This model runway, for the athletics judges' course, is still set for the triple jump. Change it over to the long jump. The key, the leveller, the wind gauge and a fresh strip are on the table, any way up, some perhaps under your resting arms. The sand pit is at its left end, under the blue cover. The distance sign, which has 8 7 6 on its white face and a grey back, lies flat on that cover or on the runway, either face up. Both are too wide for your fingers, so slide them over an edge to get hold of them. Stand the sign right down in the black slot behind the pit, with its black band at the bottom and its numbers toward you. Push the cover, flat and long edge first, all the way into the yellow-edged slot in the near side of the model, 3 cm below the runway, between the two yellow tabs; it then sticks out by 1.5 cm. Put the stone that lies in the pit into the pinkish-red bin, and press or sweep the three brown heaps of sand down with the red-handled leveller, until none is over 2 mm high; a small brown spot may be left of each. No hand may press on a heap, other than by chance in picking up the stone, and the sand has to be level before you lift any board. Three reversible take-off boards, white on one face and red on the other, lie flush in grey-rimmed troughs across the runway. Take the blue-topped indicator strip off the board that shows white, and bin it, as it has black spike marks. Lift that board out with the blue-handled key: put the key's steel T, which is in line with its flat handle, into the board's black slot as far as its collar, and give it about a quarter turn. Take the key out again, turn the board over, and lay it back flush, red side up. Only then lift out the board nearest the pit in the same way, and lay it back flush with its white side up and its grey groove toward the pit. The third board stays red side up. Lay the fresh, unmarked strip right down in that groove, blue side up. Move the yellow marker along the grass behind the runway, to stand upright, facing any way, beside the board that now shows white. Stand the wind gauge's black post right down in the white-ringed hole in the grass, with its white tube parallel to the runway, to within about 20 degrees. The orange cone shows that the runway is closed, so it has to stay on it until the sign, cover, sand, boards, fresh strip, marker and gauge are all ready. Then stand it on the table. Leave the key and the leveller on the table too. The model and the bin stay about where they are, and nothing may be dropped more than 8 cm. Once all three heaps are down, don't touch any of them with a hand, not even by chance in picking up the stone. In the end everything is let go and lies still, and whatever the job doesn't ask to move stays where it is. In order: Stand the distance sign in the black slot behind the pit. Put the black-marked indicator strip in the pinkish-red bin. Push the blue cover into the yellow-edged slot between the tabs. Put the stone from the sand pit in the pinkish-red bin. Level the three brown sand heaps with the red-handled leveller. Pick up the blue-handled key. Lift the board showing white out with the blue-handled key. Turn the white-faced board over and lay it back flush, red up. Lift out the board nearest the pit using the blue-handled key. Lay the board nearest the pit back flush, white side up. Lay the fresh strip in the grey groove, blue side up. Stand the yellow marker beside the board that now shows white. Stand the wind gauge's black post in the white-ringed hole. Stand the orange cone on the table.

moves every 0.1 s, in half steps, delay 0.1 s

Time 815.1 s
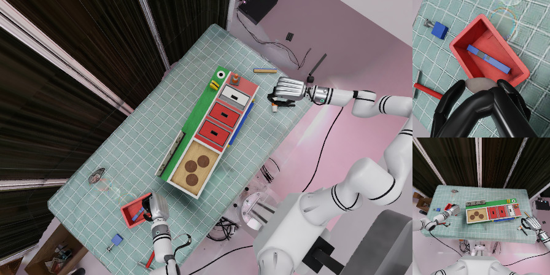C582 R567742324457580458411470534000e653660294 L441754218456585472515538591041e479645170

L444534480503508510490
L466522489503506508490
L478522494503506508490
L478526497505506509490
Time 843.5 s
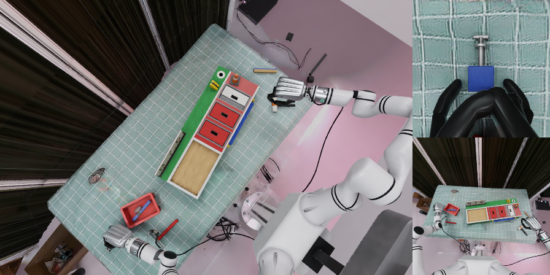C582 R567742324457580458411470534000e653660294 L403777183481595477423500564056e479684161

L500516497
L502514499
L500514497
L500514497
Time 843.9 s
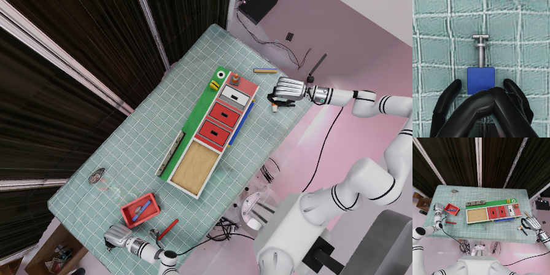C582 R567742324457580458411470534000e653660294 L403780183481595477423500564056e480687161

L500510497
L502506499500500500460
L500502500500500500460
L502502499500500500463
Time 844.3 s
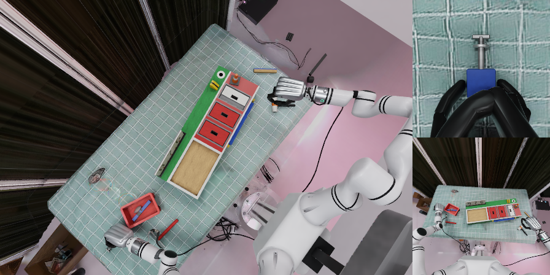C582 R567742324457580458411470534000e653660294 L403781183481595477423500564035e481688161

L500500500500500500470
L500500500500500500470
L500500500500500500470
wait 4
R473496485505504494540 L501482502
R446494473510506487540 L502462503
